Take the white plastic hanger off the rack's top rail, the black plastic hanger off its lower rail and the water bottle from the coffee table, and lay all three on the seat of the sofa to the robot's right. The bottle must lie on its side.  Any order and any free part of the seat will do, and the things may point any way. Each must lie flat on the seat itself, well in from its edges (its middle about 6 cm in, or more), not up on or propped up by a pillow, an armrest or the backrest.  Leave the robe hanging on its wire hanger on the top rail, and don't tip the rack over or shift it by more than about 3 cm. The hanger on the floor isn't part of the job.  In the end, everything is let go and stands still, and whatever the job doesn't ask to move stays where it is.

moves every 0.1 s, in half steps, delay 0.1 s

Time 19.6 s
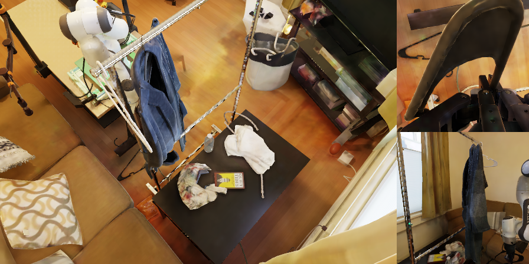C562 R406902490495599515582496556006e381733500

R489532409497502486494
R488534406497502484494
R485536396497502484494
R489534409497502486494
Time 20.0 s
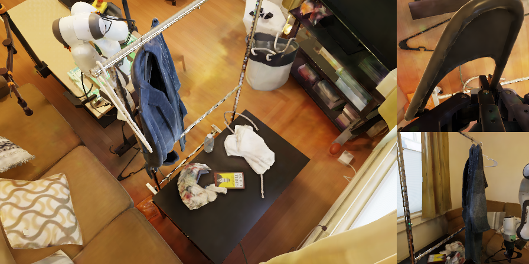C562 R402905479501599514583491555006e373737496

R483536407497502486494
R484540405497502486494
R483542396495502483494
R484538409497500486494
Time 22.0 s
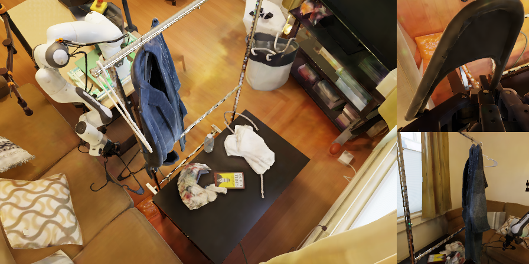C562 R382925426535593496581471552006e327777493

R474544408489502479494
R473546405487504476494
R468548397486504474494
R471542411489504479494
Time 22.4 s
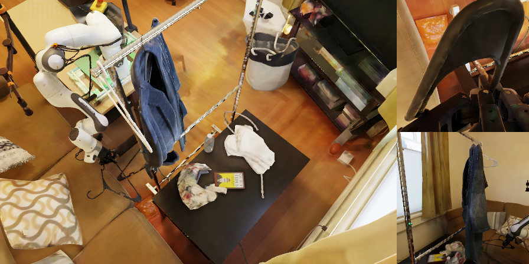C562 R378929415544589491578467553006e321789496

R468548412487506476494e489616519
R466552411484506473494
R460554405483508470494
R467546422486506476494
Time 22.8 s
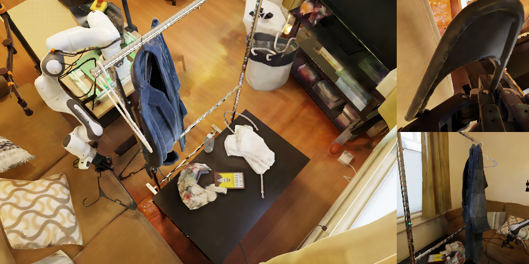C562 R374934405553584484576463553006e319803499

R466562430487508478494e528606506
R469570440488506481494e540598495
R475568446489504483494
R483568458493502489494
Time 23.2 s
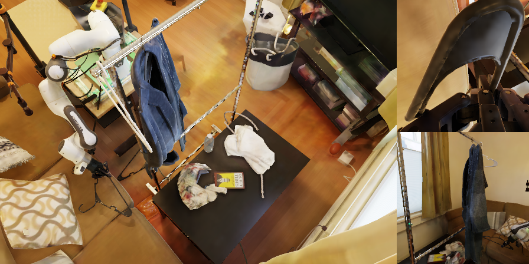C562 R369941398560577477574459553006e321814501

R490564469496502494494
R494558476
R494552483
R490544486
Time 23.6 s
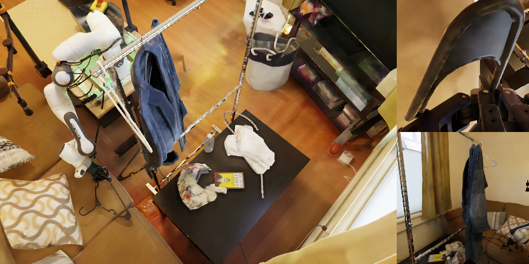C562 R370948395562575475574457552006e326819497

R488538487
R487534489
R488532491
R490530492
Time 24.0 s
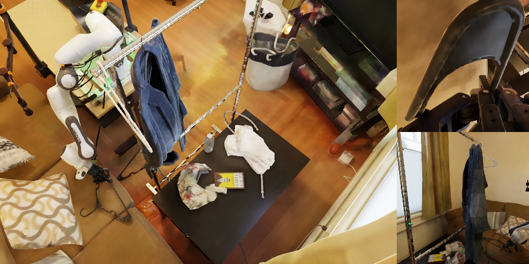C562 R369952394561575474574458552006e331820494

R490528492
R492520493
R492514493
R492510493499496497520
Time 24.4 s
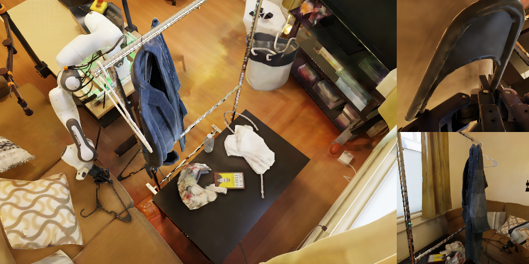C562 R369954394561575475574458552006e333821492

R491508495499496497520
R491508495499498497519
R493510495500498500509
R495510496
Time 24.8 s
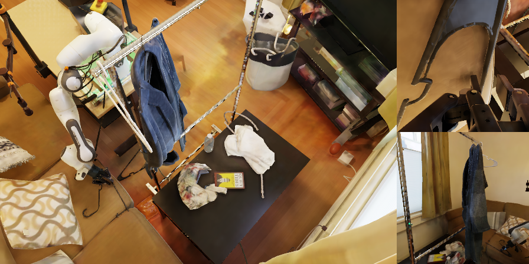C562 R369954394561575475574458553027e334821492

R495510496
R496508494
R494508493
R496506494
R497506497
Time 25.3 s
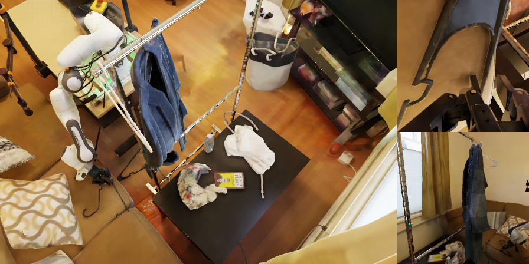C562 R368955394561575475574458553027e334821492

R496506499
R496506499
R496506499
R496506499
R497506497
